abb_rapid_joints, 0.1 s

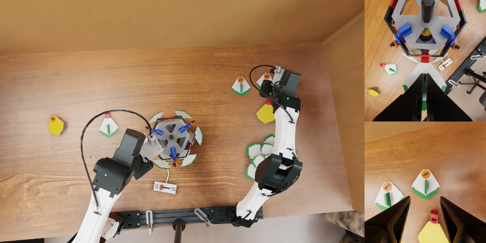R joints -19 134 111 -39 -2 -5, 537 -428 75, 48 -12 -87, -23 -97 0, 56. L joints -27 91 100 -88 9 28, 263 91 258, 12 -21 -97, -81 -58 3, 5. Camera 271 -28 1115, 12 -2 -99, -4 -100 1
T_ROB_R: MoveAbsJ [-18.5,133.7,110.9,-38.8,-2.1,-5.5], vmax, fine, tool0;
T_ROB_R: g_MoveTo 56.0;
T_ROB_L: MoveAbsJ [-26.9,90.6,99.9,-87.5,8.9,27.9], vmax, fine, tool0;
T_ROB_L: g_MoveTo 5.5;

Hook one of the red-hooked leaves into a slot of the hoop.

T_ROB_R: g_MoveTo 56.2;
T_ROB_L: MoveAbsJ [-26.5,89.8,99.1,-86.8,9.6,28.4], vmax, fine, tool0;
T_ROB_L: g_MoveTo 0.0;
